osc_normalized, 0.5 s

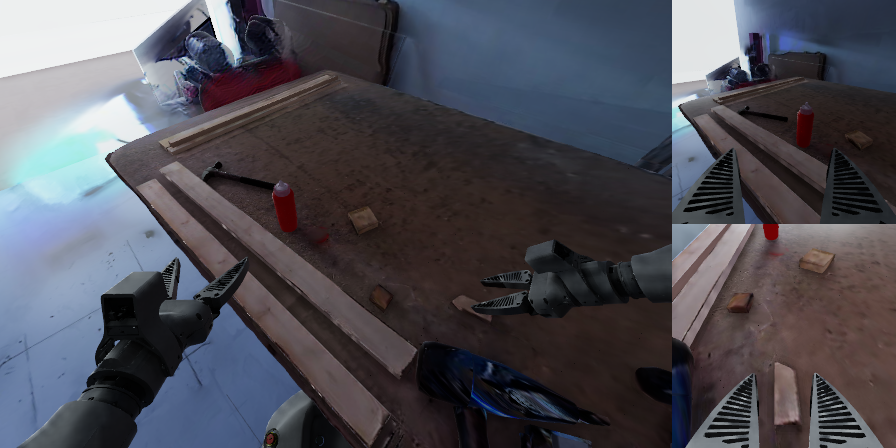R 375 -321 77, 32 47 -82, 82 -57 0, 71. L 353 258 238, 93 0 -36, 1 -100 1, 119. Base. Camera 67 24 660, 68 0 -74, 0 -100 0

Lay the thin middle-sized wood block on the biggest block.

[-0.030, -0.001, -0.308, -0.004, 0.012, 0.006, -0.17, 0.000, 0.000, 0.000, 0.000, 0.000, 0.000, -0.98, 0.000, 0.000, 0.000]
